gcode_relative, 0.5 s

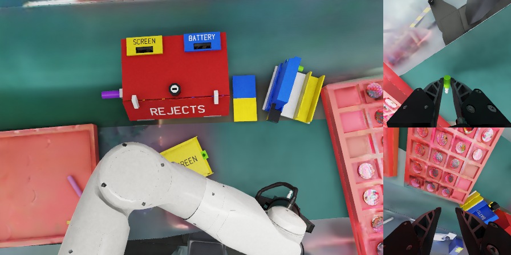R 444 -470 248, 15 9 -98, -50 87 0, 32. L 173 -214 41, 12 -28 -95, 44 88 -21, 13. Camera 301 -1 868, 9 5 -99, 0 -100 -5

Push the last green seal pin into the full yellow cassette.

T1 G91 G1 X0.0 Y0.0 Z0.0 A0.0 B0.0 C0.0 S32.5
T2 G91 G1 X19.7 Y34.1 Z6.7 A-9.3 B8.1 C15.5 S0.0
